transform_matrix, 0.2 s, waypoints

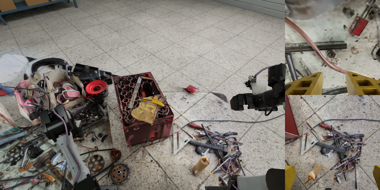R 282 -355 489, 48 1 -88, 1 -100 0, 94. L 344 529 62, -2 0 -100, 20 -98 0, 27. Camera -128 74 1007, 67 2 -74, 1 -100 -2
right matrix: 0.876 0.007 0.482 0.282 0.004 -1.000 0.007 -0.355 0.482 -0.004 -0.876 0.489; gripper: 0.094
left matrix: 0.980 0.200 -0.016 0.344 0.200 -0.980 0.000 0.529 -0.016 -0.003 -1.000 0.062; gripper: 0.027

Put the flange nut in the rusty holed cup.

right matrix: 0.876 0.008 0.482 0.283 0.005 -1.000 0.007 -0.355 0.482 -0.004 -0.876 0.489
left matrix: 0.975 0.220 -0.018 0.342 0.220 -0.976 -0.005 0.534 -0.019 0.001 -1.000 0.040
